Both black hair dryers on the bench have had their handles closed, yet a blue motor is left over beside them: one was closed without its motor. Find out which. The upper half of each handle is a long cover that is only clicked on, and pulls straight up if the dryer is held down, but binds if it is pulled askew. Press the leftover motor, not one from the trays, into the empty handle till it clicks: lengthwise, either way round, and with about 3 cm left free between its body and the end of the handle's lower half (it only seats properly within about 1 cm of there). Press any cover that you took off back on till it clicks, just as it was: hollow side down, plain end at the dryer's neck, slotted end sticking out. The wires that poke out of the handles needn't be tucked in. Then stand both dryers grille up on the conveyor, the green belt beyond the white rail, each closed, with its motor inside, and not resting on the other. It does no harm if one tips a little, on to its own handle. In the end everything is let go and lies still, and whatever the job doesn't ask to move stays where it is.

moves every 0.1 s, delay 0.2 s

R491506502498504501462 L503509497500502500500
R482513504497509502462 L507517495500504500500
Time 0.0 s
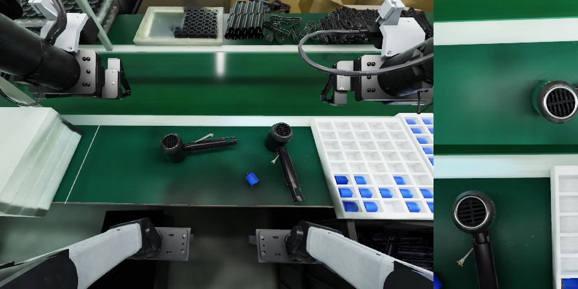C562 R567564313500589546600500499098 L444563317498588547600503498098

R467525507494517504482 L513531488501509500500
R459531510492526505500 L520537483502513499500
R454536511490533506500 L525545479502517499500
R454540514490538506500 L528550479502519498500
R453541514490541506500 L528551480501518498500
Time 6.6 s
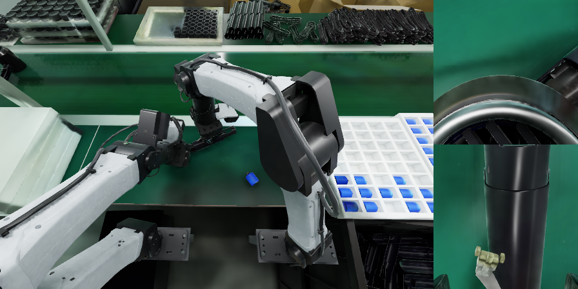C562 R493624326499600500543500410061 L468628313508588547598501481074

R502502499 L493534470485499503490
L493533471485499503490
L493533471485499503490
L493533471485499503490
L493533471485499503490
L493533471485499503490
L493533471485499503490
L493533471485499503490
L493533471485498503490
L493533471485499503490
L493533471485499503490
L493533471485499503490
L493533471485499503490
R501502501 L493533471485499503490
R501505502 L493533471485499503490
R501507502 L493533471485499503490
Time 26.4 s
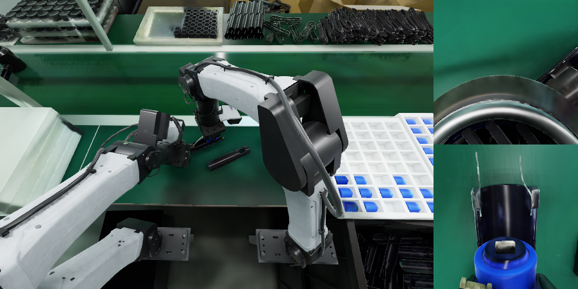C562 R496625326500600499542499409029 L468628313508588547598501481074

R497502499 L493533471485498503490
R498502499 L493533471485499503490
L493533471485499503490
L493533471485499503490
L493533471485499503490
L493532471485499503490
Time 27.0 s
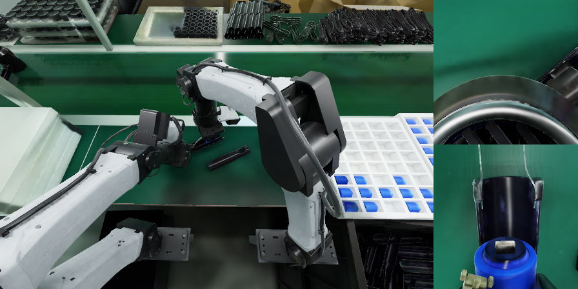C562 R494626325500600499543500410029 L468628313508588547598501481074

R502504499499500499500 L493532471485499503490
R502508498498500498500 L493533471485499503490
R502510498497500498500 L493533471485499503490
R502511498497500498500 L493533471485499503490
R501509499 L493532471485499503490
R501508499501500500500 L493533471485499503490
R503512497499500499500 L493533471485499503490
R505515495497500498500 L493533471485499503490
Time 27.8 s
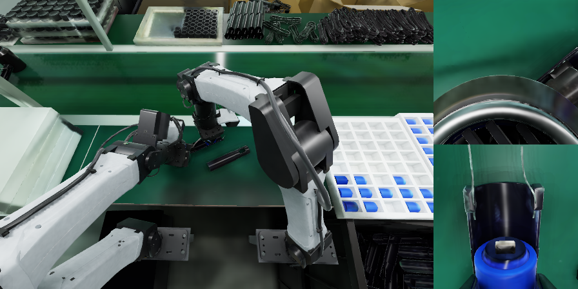C562 R495629325501600497543497410029 L468628313508588547598501481074

R507519492495500497500 L493532471485499503490
R508524490494500496500 L493533471485499503490
R509528488493500495500 L493533471485499503490
R510529488492500494500 L493533471485499503490
R510531487492500494500 L493533471485499503490
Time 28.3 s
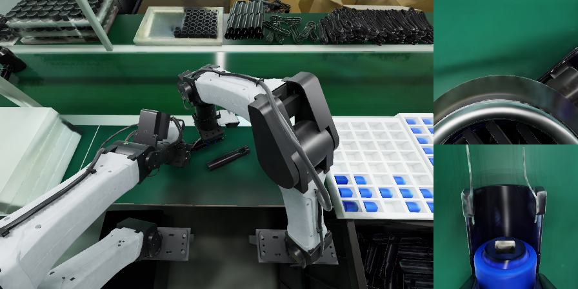C562 R495630325501600498543497410029 L468628313508588547598501481074

R511534486491500494500 L493533471485499503490
R511536485490500493500 L493533471485499503490
R512539484490500493500 L493532471485499503490
R513541483489500492500 L493532471485499503490
R513543483489500492500 L493533471485499503490
R513542483489500492500 L493533471485499503490
R513542483489500492500 L493533471485499503490
R513542483489500492500 L493533471485498503490
R513542483489500492500 L493533471485498503490
R513542483489500492500 L493532471485498503490
R513542483489500492500 L492533471485498502490
R513542483489500492500 L492533471485498502490
R513542483489500492500 L493533471485499502490
R514546481488500491500 L493533471485499503490
R515549480487500491500 L493533471485499503490
R516552479486500490500 L492533471485499503490
R517553478486500490500 L492533471485498503490
R517553477486500490500 L492533471485499503490
R518555476485500489500 L492533471485499502490
R519558475484500489500 L493533471485499502490
R518557475484500489500 L493533471485499502490
R518557475484500489500 L493533471485498502490
R518557475484500489500 L492533470485498502490
R518557475484500489500 L492533470485498502490
R518557475484500489500 L492533470485498502490
R518557475484500489500 L492533470485498502490
R518557475484500489500 L492533470485498502490
R518557475484500489500 L492533470485498502490
R518557475484500489500 L492533470485498502490
R509524488494500496500 L492533470485498502490
R499491501503500502500 L492533470485498502490
R500496500501500501532 L492533470485498502490
R501499498500500500532 L492533470485498502490
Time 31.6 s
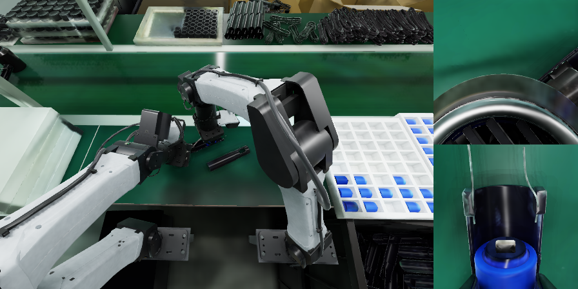C562 R495631325501600498543497410029 L468628313507588548598502480074

R501498499500500500517 L492533470485498502490
L492533470485499502490
R500498500 L492533470485499502490
R500498500 L492533470485499502490
R499489501 L492533470485499502490
R498480503 L492533470485499503490
R504470496 L492533470485499502490
R510464489503500502500 L492533470485499502490
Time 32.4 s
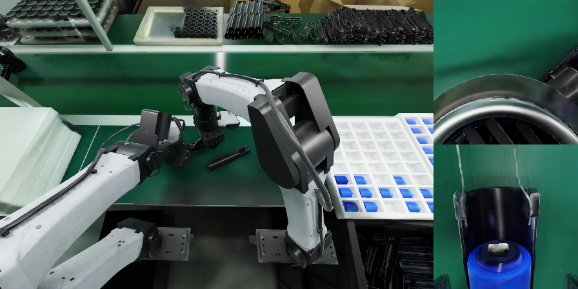C562 R495631324502600497543496410060 L468628313507588547598502481074

R522469473503500503500 L492533470485499502490
R530474464504500503500 L492533470485499502490
R528492467503500503500 L492533470485499502490
R522507476503500502500 L492533470485499502490
R514521487 L492533470485499502490
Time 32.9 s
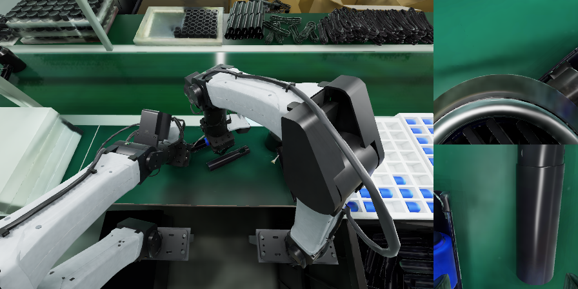C562 R503624314502600496543495410060 L468628313507588547598502481074

R507527495 L492533470485499502490
R503525501 L492533470485499503490
R503526502 L492533470485499503490
R503523501 L492533470485499502490
R504520500 L492533470485499502490
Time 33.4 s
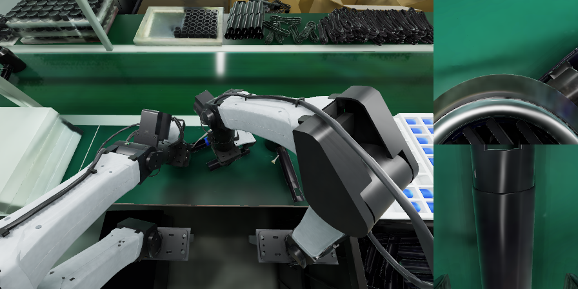C562 R506634309500600499543499410060 L468628313507588547598502481074

R504511501 L492533470485499503490
R503505502 L492533470485499503490
R503502502 L492533470485499502490
R503502502 L492533470485499502490
R503502502 L492533470485499502490
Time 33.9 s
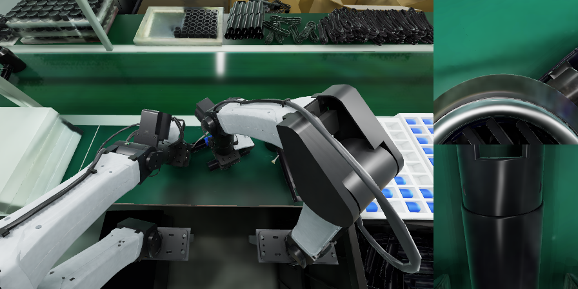C562 R507639309501600498543498410060 L468628313507588547598502481074

R502502502 L492533470485499503490
R502502501 L492533470485499503490
R502501501 L492533470485499503490
L492533470485499502490
L492533470485499503490
L492533470485499503490
L492533470485499502490
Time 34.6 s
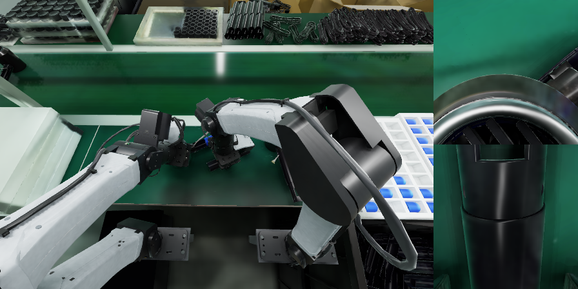C562 R507640309501600498543498410060 L468628313507588547598502481074

L492533470485499502490
L492533470485499503490
R500500501500500500494 L492533470485499503490
R500500501500500500494 L492533470485499503490
R500500500500500500489 L492533470485499503490
R499500500500500500489 L492533470485499503490
R499500500500500500489 L492533470485499503490
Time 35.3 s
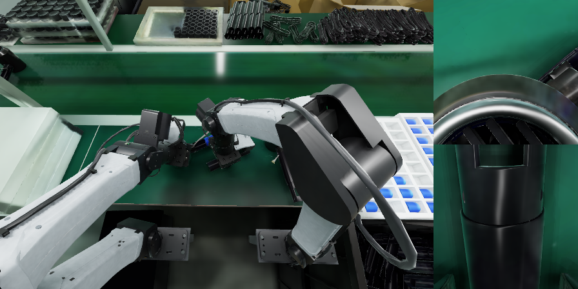C562 R507640309501600498543498410053 L468628313507588547598502481074

R499500500500500500489 L492533470485499503490
R499500500500500500489 L492533470485499503490
R499500500500500500489 L492533470485499503490
R499499500500500500489 L492533470485499503490
R499499500500500500489 L492533470485499503490
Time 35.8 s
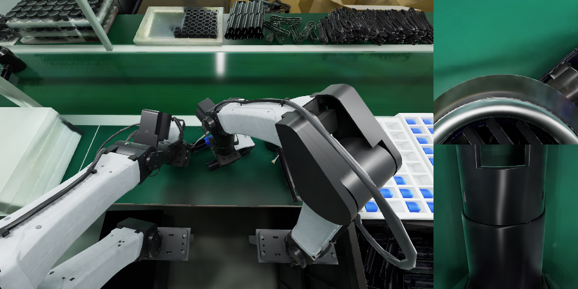C562 R507640309501600498543498410035 L468628313507588547598502481074

R499499500500500500494 L492533470485499503490
R499499501500500500494 L492533470485499503490
R498491502500500500494 L492533470485499503490
R497482503500500500504 L492533470485499503490
R495462506 L492533470485499503490
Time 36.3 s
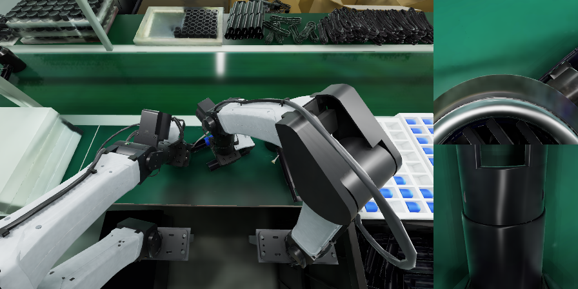C562 R507640309501600498543498410034 L468628313507588547598502481074

R494446508503500502500 L492533470485499503490
R484444522505500504500 L492533470485499503490
R474445535507500505500 L492533470485499503490
R468462541507500505500 L492533470485499503490
R469485539503500503500 L492533470485499503490
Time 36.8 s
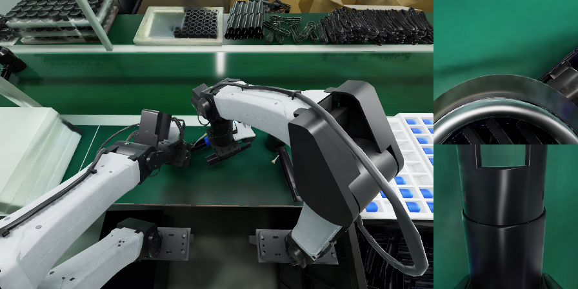C562 R505626312503600495543495410034 L468628313507588547598502481074

R478506527 L492533471485499503490
R483513520 L492533470485499503490
R490511510 L492533470485499503490
R493507506 L492533470485499503490
R495502504 L492533470485499503490
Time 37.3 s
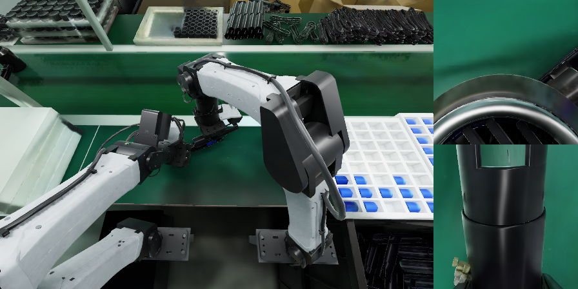C562 R496624325501600498543498410034 L468628313507588547598502481074

R496500502 L492533470485499503490
R497500500 L492533470485499503490
R497500500 L492533470485499503490
R497500500 L492533471485499503490
R497500500 L492533470485499503490
R498499500 L492533471485499503490
R498499500 L492533471485499503490
R498499499 L492533470485499503490
R498499500 L492533470485499503490
L492533471485499503490
L492533470485499503490
L492533470485499503490
R499502498500499499500 L492533471485499503490
R500505497498499499500 L492533471485499503490
R501505497 L492533471485499503490
R502507498498499498500 L492533470485499503490
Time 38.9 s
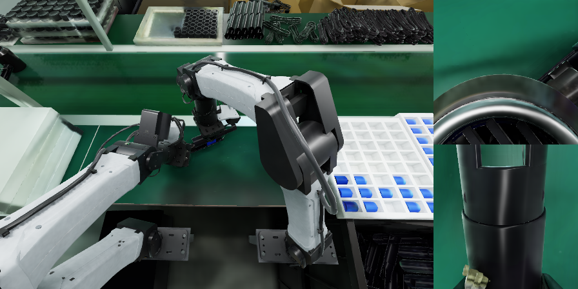C562 R494625326500600498543499410034 L468628313507588547598502482074

R502507498 L492533470485499503490
R502506498 L492533471485499503490
R502505498498499498500 L492533471485500503490
R503506497498499498500 L492533471485499503490
R502506498 L492533471485499503490
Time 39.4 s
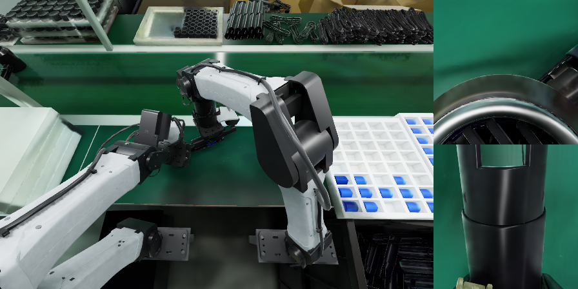C562 R494628325501600497543497410034 L468628313507588547598502482074

R502502499 L492533470485500503490
R502502498 L492533470485500503490
R502502498 L492533471485500503490
R502502498 L492533470485500503490
R502502498 L492533470485500503490
R502502498 L492533471485500503490
R502502498 L492533471485500503490
R502502498 L492533470485500503490
R502502498 L492533470485500503490
R502502498 L492533470485500503490
R502502499 L492533470485500503490
R501501499 L492533471485500503490
R501501499 L492533471485500503490
L492533471485500503490
L492533470485500503490
L492533471485500503490
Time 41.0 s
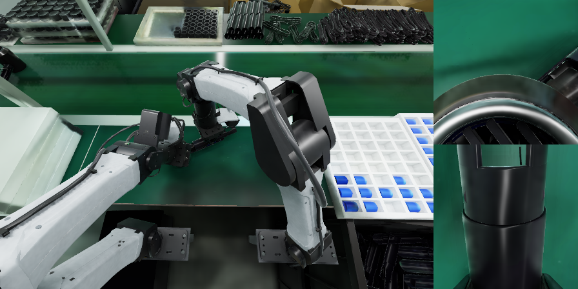C562 R495629325502600496544495410034 L468628313507588547598502482074

R503510497499500499500 L492533471485500503490
R504518494498500498500 L492533470485500503490
R507522491497501498500 L492533471485500503490
R508523489495500496500 L492533471485500503490
R509526487493500495500 L492533471485500503490
R510528487492500494500 L492533471485499503490
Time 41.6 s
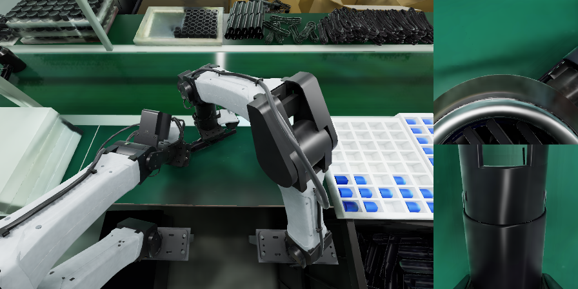C562 R495630325501600497544497410034 L468628313507588547598502482074

R510530486492500494500 L492533471485499503490
R511532486491500493500 L492533470485499503490
R512535485490500493500 L492533471485500503490
R512537484490500492500 L492533471485499503490
R513539483489500492500 L492533470485499503490
R513539483489500492500 L492533470485499503490
R513539483489500492500 L492533471485499503490
R513539483489500492500 L492533470485499503490
R513539483489500492500 L492533471485499503490
R513539483489500492500 L492533471485499503490
R513539483489500492500 L492533471485499503490
R513539483489500492500 L492533470485499503490
R513539483489500492500 L492533471485499503490
R506519492496500497500 L492533471485499503490
R500499500502500501500 L492533470485499503490
R500500500501500501527 L492532471485499503490
R502502498500500500527 L492533471485499503490
R500500500500501500515 L492533470485499503490
R499498502 L492533471485500503490
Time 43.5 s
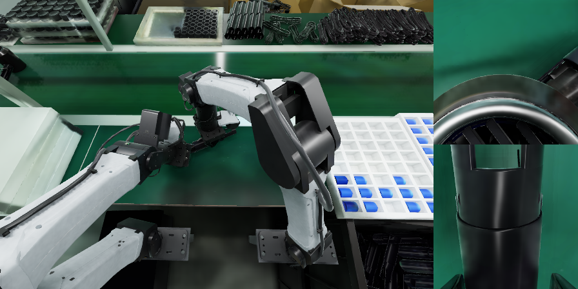C562 R495631324501600497544497410052 L468628313507588547598502482074

R498497503 L492533470485500503490
R498497503 L492533470485500503490
R497487504 L492533471485500503490
R496477506 L492533470485500503490
R495456508 L494525476488499502490
R495442507503500502500 L496517482491499501490
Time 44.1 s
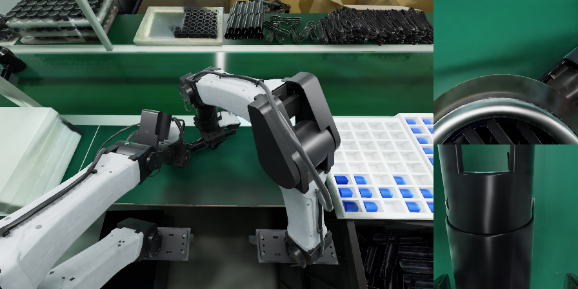C562 R496631324502600496544496410060 L468628313507588547598502482074

R505441505505499501538 L497501490496499500490
R514444503506498500538 L499485498500499500490
R536455499510493495518 L498471511
R551459500515489493500 L498454528
R569468496517486489500 L499455558505499499490
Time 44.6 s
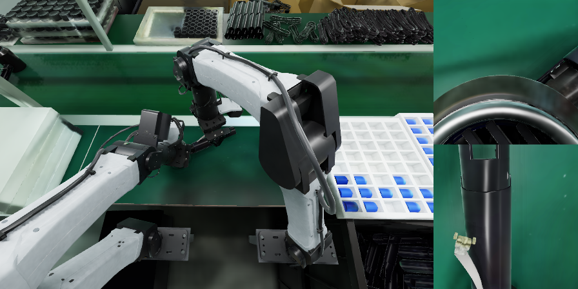C562 R497615323505600494546492412097 L468627311507590544598501482074

R576478496516485486500 L497459581510498498490
R578484494515484484500 L495472585508499498490
R577486493514484483500 L495477583506500498490
R572487493513485484500 L495475585507500498490
R567487494512486485500 L495473587508500498490
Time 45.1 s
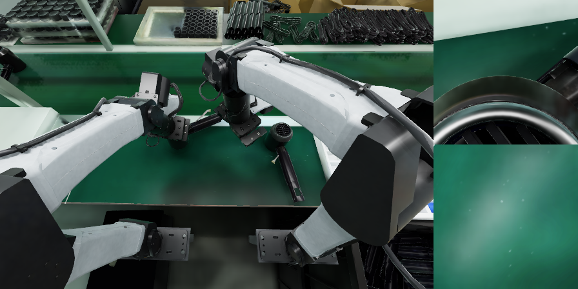C562 R522608319516598512559500419098 L466621331504592540599502486074

R557492497510487485500 L494474584507500499490
R549496499509487485500 L493476582507500499490
R534500501507489487500 L492481576507500499490
R525501502506491489500 L492485571507500498490
R516497502505494492500 L492497551506500498490
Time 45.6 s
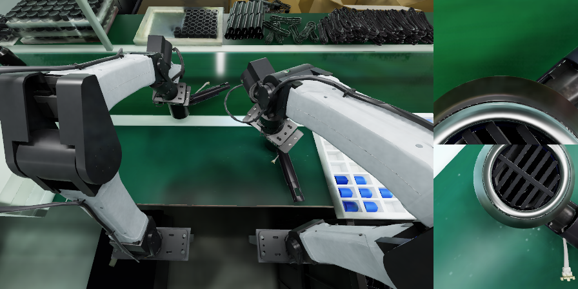C562 R543609318526592528571501430098 L465620363504591541599502487074

R512493501504497494500 L494508535506500499490
R510490501504500497500 L495509521505501499490
R508490502504501498500 L495506516506501499490
R508490501504501498500 L495501512505501499490
R508490501504501498500 L494501507504500499490
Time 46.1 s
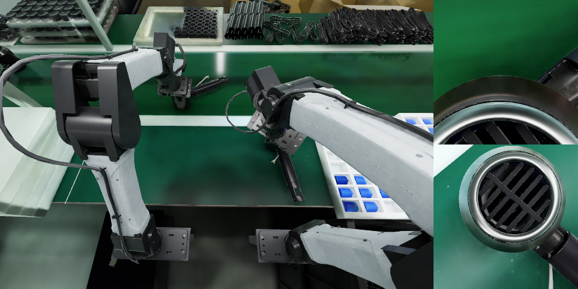C562 R546611318530590531577497436098 L464627377504591542599502488074

R506492501504501499500 L494503505
R504496501 L494504504
R502499500 L494504504
L494503504
L494503504
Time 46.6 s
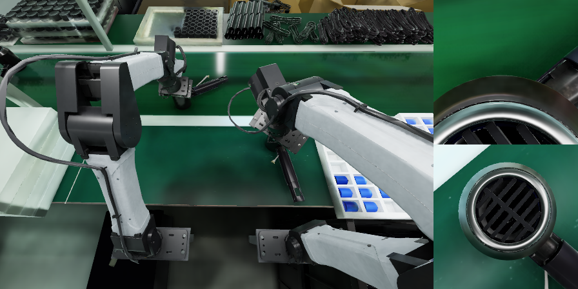C562 R547608319531589535576499435098 L464628378504589545599502488074

L494503504
L494503504
L494503504
L494503504
L494503504
R506507506 L494503504501500499525
R511513513 L494503504501500499525
R516523515498500500500 L494503504501500499521
R514530515496499500500 L494504501
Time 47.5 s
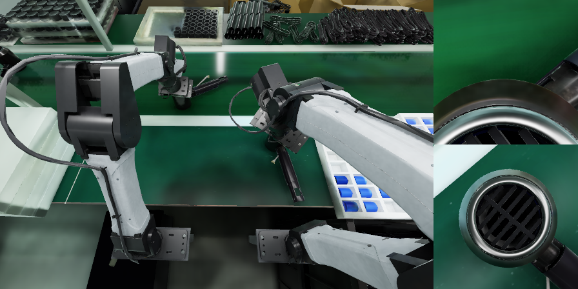C562 R549609321531588537575501434098 L464628378504589546599502488087

R511534511493498500500 L494505500
R505527506493498500500 L496504500
R500525502495497501500 L498502500
R498524501496498502500
R498525498495498502500
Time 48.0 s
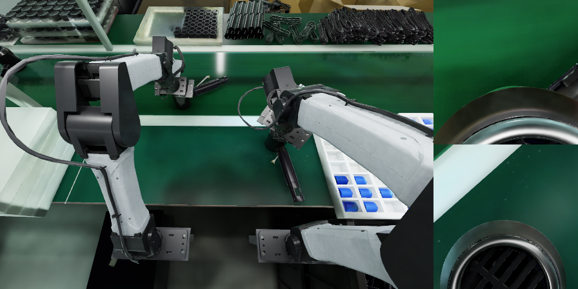C562 R555616327533587537574500433098 L463629379505589546599501488098

R497523499495498502500
R497521499495498501500
R497517499496499501500
R497517498496499502500
R497517498496499502500
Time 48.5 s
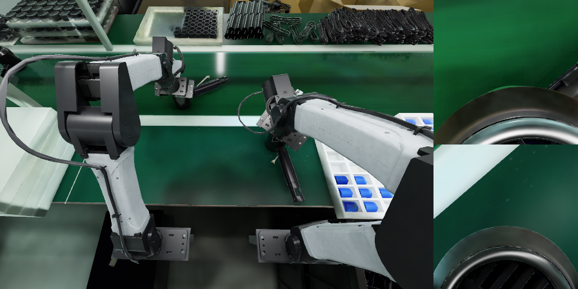C562 R556621327533587537575500434098 L463629379505589546599501488098

R497518497496499502500
R496518497496499502500
R496515497496499502500
R496512498496499502500
R496511498496499502500
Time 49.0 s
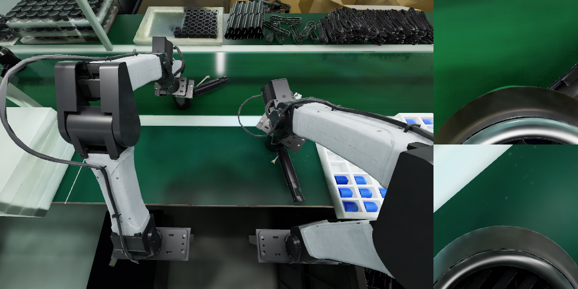C562 R556624327533587537575500434098 L463629379505589546599501488098

R496510499496499502500
R496510499496499502500
R496510499496499502500
R496507499498499501500
R497503500
R498501501
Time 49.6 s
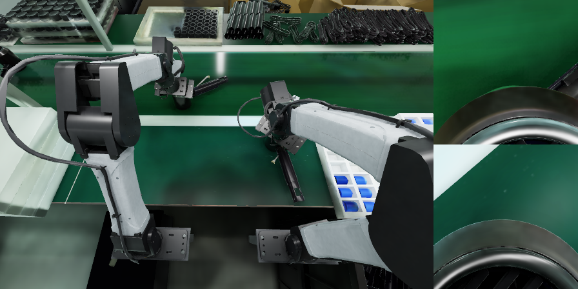C562 R555627327532588535575499434098 L463629379505589546599501488098

hold
hold
hold
hold
R500500500500500500460
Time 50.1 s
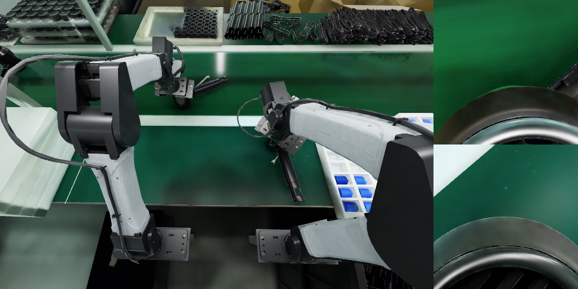C562 R555627327532589534575499434098 L463629379505589546599501488098

R500500500500500500460
R500499500500500500460
R501500499500500500460
R501499500500500500460
R500499499499500500460
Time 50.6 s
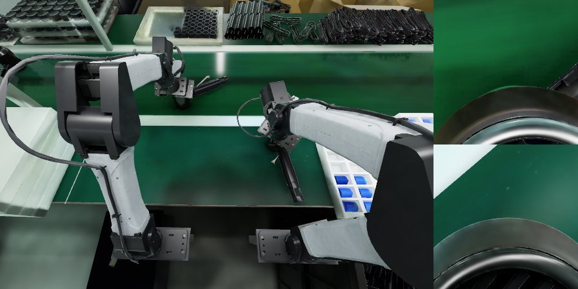C562 R555627327531589534575499434074 L463629379505589546599501488098

R500490500 L500489500
R501480500 L500479499
R499468510501497500490 L500458498
R497458521504495500490 L500435502504500500500
R493457539507483501490 L499418501507500500500
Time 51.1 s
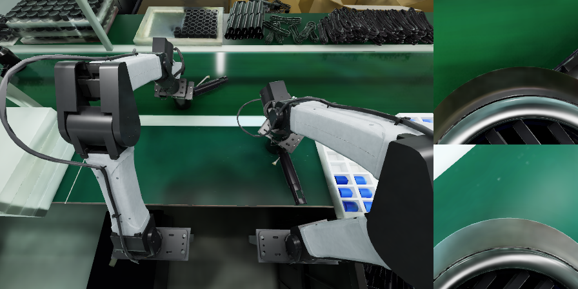C562 R555627324531590530576495435074 L463630376505591541599500488098

R492465546507473501490 L498409498510500500500
R489477552504463500490 L494420480510500500500
R486485557502457499490 L490435464508500500500
R482487560501453499490 L488454452505501500500
R481486561502452499490 L489470449
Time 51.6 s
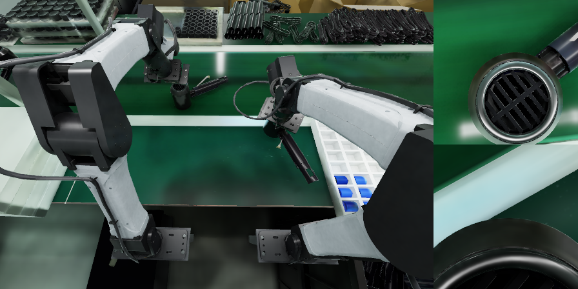C562 R552617339520590540590500455074 L461606372504590543599501488098

R480484563504451500490 L493481455
R479483563504450501490 L495485460
R479484560504451501490 L497488470
R478485558505453502490 L498489476
R481488546506459502490 L500493484
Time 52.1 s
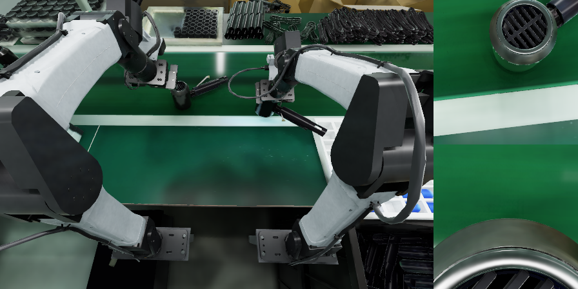C562 R546618362496591541600500510074 L457595355504589546599502488098

R484490535507465503490 L502496489
R489499523506476503490 L502497492
R492506519507485503490 L502497492
R494510513506491502490 L502497492
R495512509505495502490 L502497492
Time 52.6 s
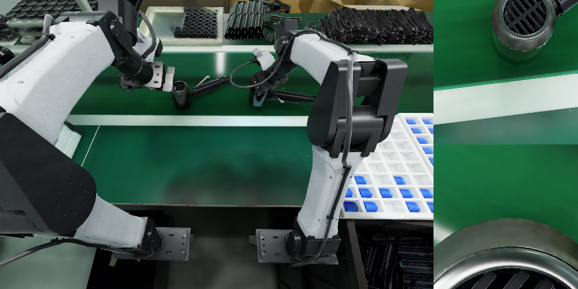C562 R541621376478591535587502550074 L456593351504589546599502488098

R496511502502497502490 L501496495
R497511500500497503490 L501497497
R497508501501498503490
R497505502502498503490
R497501502501498503490
